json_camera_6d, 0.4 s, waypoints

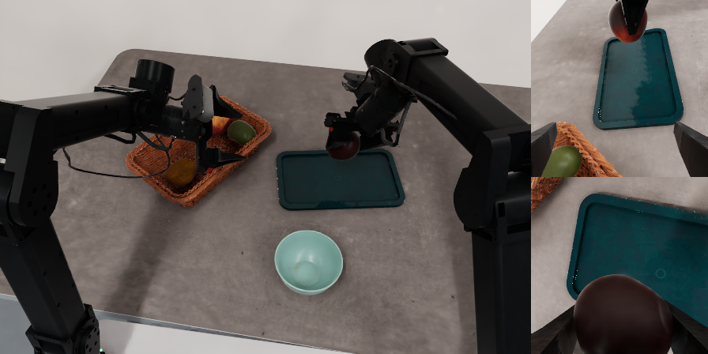R 154 -59 825, -40 49 78, 89 1 45, 59. L -54 -77 791, 84 15 52, 8 91 -40, 87. Camera 722, 0 -63 -78
{"right": {"position": [0.154, -0.059, 0.825], "rotation": [-0.210, -0.874, 0.438, 0.892, 0.012, 0.452], "gripper": 0.059}, "left": {"position": [-0.054, -0.077, 0.791], "rotation": [0.533, -0.378, -0.757, 0.083, 0.914, -0.398], "gripper": 0.087}}

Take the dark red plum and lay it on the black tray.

{"right": {"position": [0.197, -0.071, 0.879], "rotation": [-0.269, -0.898, 0.349, 0.939, -0.163, 0.303], "gripper": 0.018}, "left": {"position": [-0.082, -0.099, 0.829], "rotation": [0.645, -0.216, -0.734, 0.010, 0.962, -0.274], "gripper": 0.088}}
